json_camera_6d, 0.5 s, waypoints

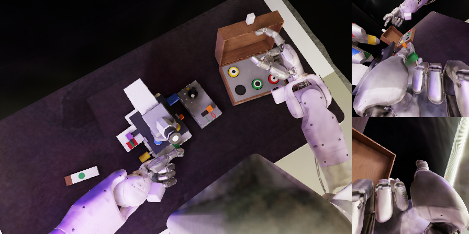R 232 -202 817, -96 -27 7, -27 87 -42, 78, tips -66 -49 200, -64 -138 200, -28 -76 100, -9 -79 93, 9 -87 83. L 17 117 875, 91 -38 14, 0 34 94, 34, tips -51 75 197, -49 116 197, -23 75 103, -3 77 97, 16 85 87. Camera 952, 0 -20 -98
{"right": {"position": [0.232, -0.202, 0.817], "rotation": [-0.051, 0.424, 0.904, -0.271, 0.866, -0.421], "gripper": 0.078, "thumb": [-0.066, -0.049, 0.200], "index": [-0.064, -0.138, 0.200], "middle": [-0.028, -0.076, 0.100], "ring": [-0.009, -0.079, 0.093], "little": [0.009, -0.087, 0.083]}, "left": {"position": [0.017, 0.117, 0.875], "rotation": [0.407, 0.857, -0.316, 0.003, 0.345, 0.939], "gripper": 0.034, "thumb": [-0.051, 0.075, 0.197], "index": [-0.049, 0.116, 0.197], "middle": [-0.023, 0.075, 0.103], "ring": [-0.003, 0.077, 0.097], "little": [0.016, 0.085, 0.087]}}

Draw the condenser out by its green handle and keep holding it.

{"right": {"position": [0.232, -0.202, 0.817], "rotation": [-0.051, 0.425, 0.904, -0.271, 0.865, -0.422], "gripper": 0.080, "thumb": [-0.066, -0.049, 0.200], "index": [-0.064, -0.138, 0.200], "middle": [-0.028, -0.076, 0.100], "ring": [-0.009, -0.079, 0.093], "little": [0.009, -0.087, 0.083]}, "left": {"position": [0.015, 0.110, 0.876], "rotation": [0.408, 0.856, -0.317, 0.004, 0.345, 0.938], "gripper": 0.036, "thumb": [-0.051, 0.075, 0.197], "index": [-0.049, 0.116, 0.197], "middle": [-0.023, 0.075, 0.103], "ring": [-0.003, 0.077, 0.097], "little": [0.016, 0.085, 0.087]}}
